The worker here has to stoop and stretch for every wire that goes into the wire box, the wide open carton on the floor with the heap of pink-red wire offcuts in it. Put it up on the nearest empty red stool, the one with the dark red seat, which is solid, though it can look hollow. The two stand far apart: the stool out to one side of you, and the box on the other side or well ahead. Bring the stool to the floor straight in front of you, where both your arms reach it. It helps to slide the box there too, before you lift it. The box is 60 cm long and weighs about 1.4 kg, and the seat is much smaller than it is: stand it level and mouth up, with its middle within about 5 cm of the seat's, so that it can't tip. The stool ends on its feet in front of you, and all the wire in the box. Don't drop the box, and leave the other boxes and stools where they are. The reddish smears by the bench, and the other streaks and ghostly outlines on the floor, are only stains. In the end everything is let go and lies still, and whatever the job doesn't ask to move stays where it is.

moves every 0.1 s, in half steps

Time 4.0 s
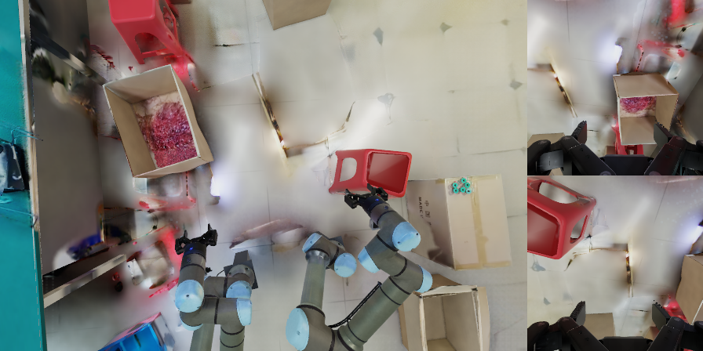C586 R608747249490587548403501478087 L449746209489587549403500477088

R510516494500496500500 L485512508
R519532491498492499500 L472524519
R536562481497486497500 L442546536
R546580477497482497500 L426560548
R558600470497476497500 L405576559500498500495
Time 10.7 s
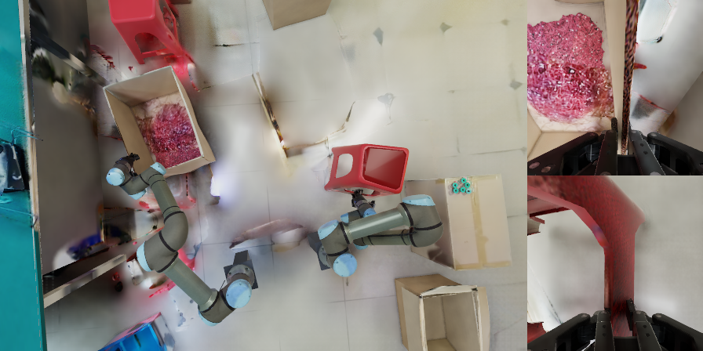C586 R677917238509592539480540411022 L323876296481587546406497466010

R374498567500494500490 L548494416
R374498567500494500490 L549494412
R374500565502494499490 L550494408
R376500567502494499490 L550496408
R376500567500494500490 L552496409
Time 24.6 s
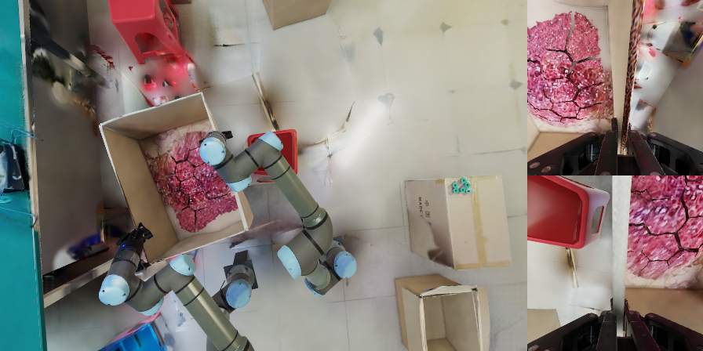C586 R466756303489593535405501468008 L390755210483587546406500466010

R624494540 L623498549500504500490
R633492543500502500492 L631496551
R642492548 L641498554
R640492547 L639500553501502498491
R642492548 L640500555
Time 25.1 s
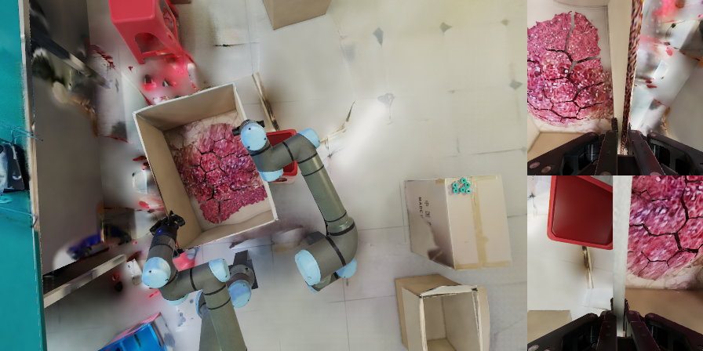C586 R497756313490593535405501470008 L420755222484587546406500467010

R640492547500502500492 L639500553501504498490
R640492547 L641500554
R640494547 L639500553
R642494548 L641500554498502499491
R640494547500502500492 L639500553
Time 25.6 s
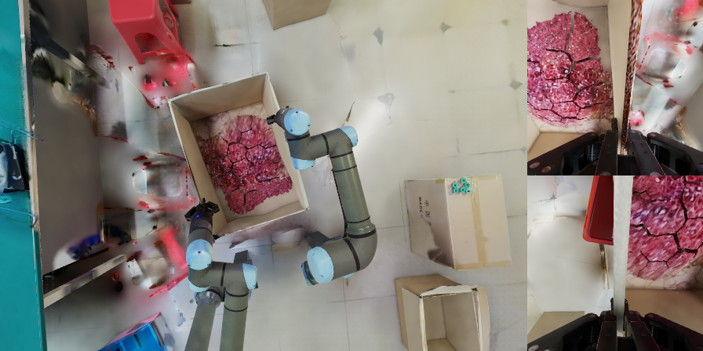C586 R534756325491594534404502471008 L455755235486587546405501469010

R640494549 L638500555
R640494549 L638500555500502500490
R637496546 L633500553
R629496544500502500492 L627500550500502500490
R591516531 L592522536
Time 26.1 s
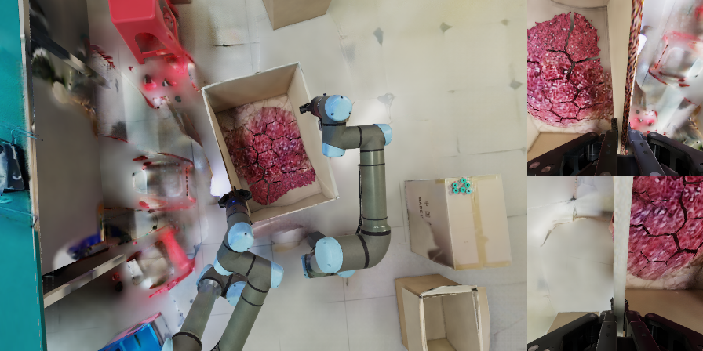C586 R565756336492594534404502472008 L485755247486588546405501470010

R559534520 L560540523
R519544507 L523546508
R508536502 L512538503
R498524499 L500530500
R498522499 L500526500
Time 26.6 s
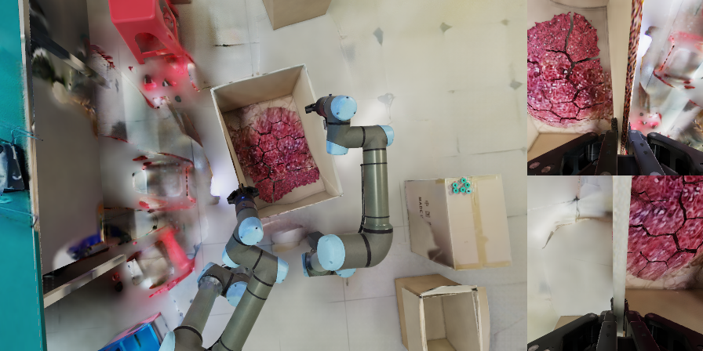C586 R570765338492594533404502473008 L490764249486588546405501470010

R498510501 L500516500
L500506500
R498494501
R498494499
R498494499
R498496499
R498496501
R498496501
R498494501
R498494499
R498494499
R498496501
R498496501
R498494499502500501540 L500500500500502500540
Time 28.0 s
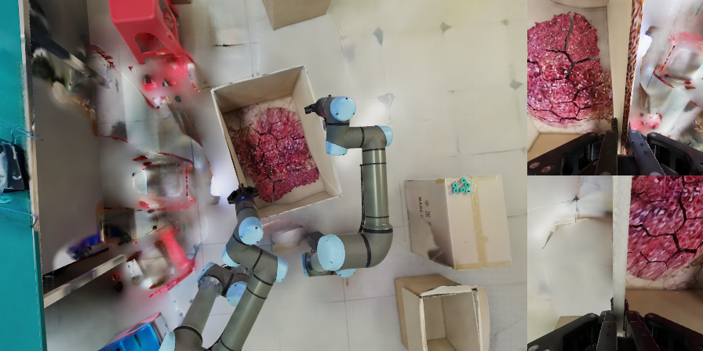C586 R570766338492594533404502473008 L490765249486588546404501470010

R498492499502500501540 L500498500500502500540
R498490499502500501540 L502496499501502498540
R499494498500500500540 L501494496498500499540
R500478494500500500540 L503480488498500499540
R501462488500500500540 L503468482500500500540
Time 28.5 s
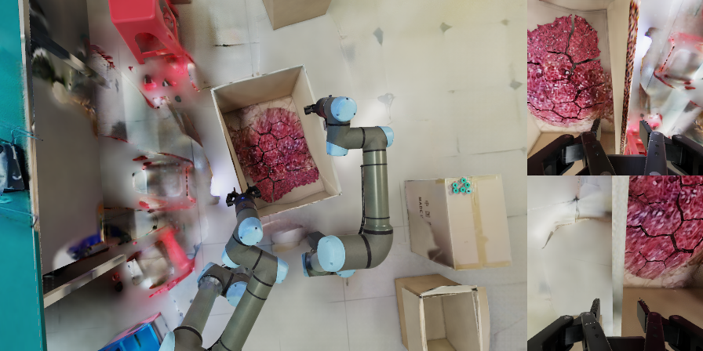C586 R570764337492594534404502473058 L491763248487588546404501471061

R505424474500500500535 L510432463500500500533
R508398463500500500522 L514404450500500500521
R511380460502500501511 L518388443500500500509
R511384460 L515394444
R509410469 L512418458
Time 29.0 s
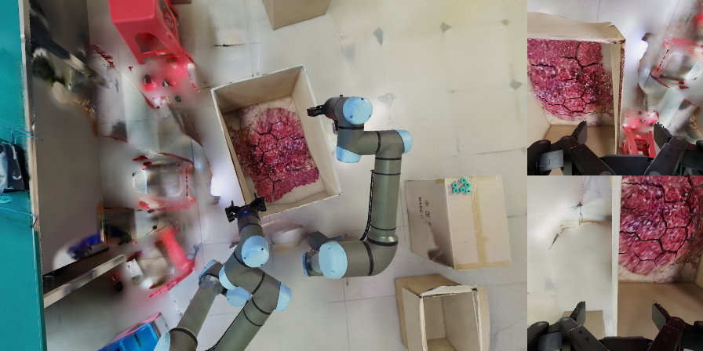C586 R572741329492594534404502473087 L494742237487588546404501471088

R504436478 L509442469
R502470492 L504474487
R501486496 L502488492
hold
hold
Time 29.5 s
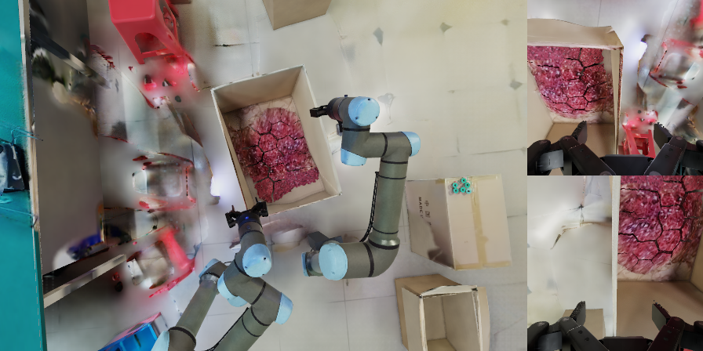C586 R573735327492594534404502473087 L494737234487588546404501471088

hold
hold
hold
hold
hold
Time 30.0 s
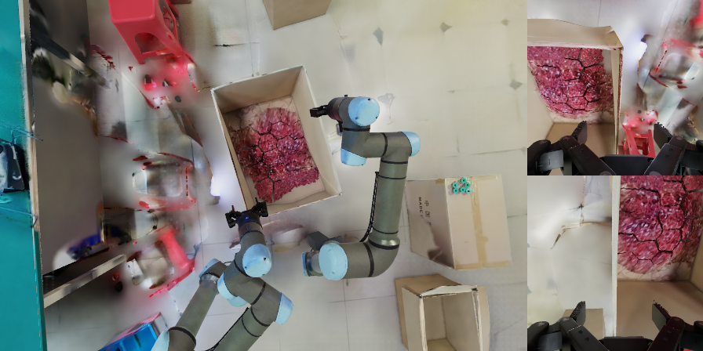C586 R573735327492594534404502473087 L494737234487588546404501471088

hold
hold
hold
hold
hold
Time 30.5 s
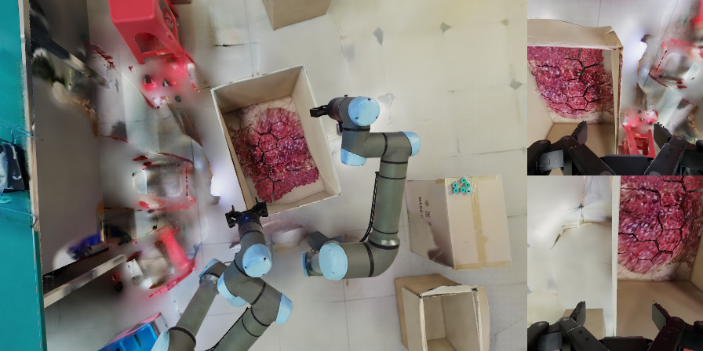C586 R573735327492594534404502473087 L494737234487588546404501471088

done
